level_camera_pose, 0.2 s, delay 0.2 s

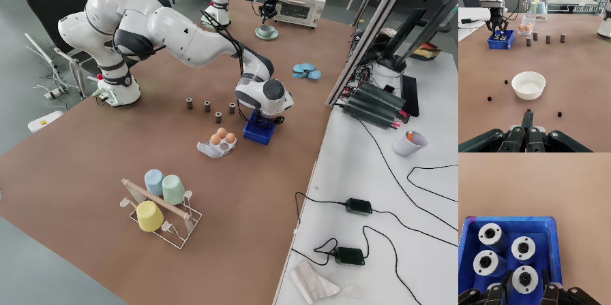R 234 722 705, 20 86 46, 92 -1 -38, 38. L 254 568 1429, -32 50 -80, -93 0 37, 0. Camera 769, 5 82 58, 100 -6 0
R558680426520586546592499462038 L563642607468550420407500537000

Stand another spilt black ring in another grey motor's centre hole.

R557668427519587546593500462038 L563642607468550419407500537000
